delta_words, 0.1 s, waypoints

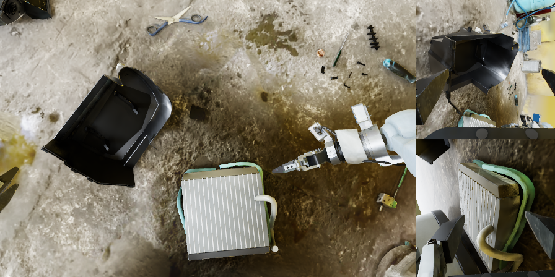R 270 767 37, -77 59 -25, 56 81 17, 72. L -289 610 13, 41 44 80, 39 -87 29, 100. Camera 878, 11 98 15, 99 -11 0

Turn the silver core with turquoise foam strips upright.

R left 7 down 28 near 9 tipright 1 open 1 L right 0 tipaway 0 open 1
